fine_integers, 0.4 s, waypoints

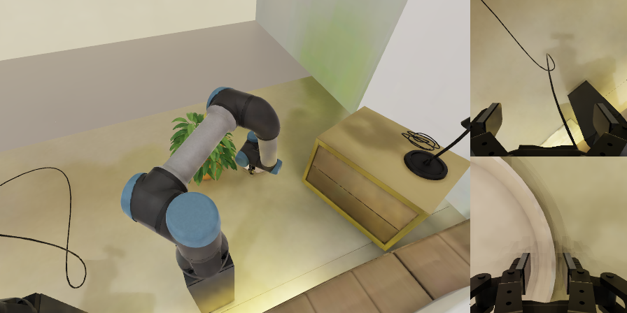R 515 -686 29, 4 -4 -100, -77 64 -5, 30. L 332 250 751, 1 -2 -100, -66 -75 1, 85. Camera -279 -233 1152, 62 -26 -74, -39 -92 0
51453,-68605,2892,-13218,28305,-736,3035,33158,25004,75080,29213,-11026,265,8495

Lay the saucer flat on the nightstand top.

51422,-68559,2761,-13237,28302,-702,1833,33155,25005,75075,29213,-11026,263,8494
